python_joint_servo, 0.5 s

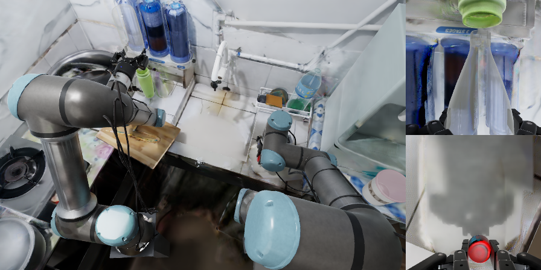R joints 73 -109 151 -132 -90 -110, 285 -241 46, 0 0 -100, -100 -5 0, 31. L joints 79 -60 118 -239 -91 0, 697 289 307, 98 -20 1, 20 98 0, 78. Camera -136 36 986, 51 -3 -86, -4 -100 1
right.servo_j([1.266, -1.894, 2.631, -2.311, -1.570, -1.926])
right.gripper.move(0.031)
left.servo_j([1.384, -1.042, 2.065, -4.167, -1.593, -0.001])
left.gripper.move(0.078)

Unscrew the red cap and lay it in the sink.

right.servo_j([1.269, -1.859, 2.648, -2.362, -1.570, -1.923])
right.gripper.move(0.000)
left.servo_j([1.384, -0.950, 2.026, -4.217, -1.595, -0.002])
left.gripper.move(0.038)
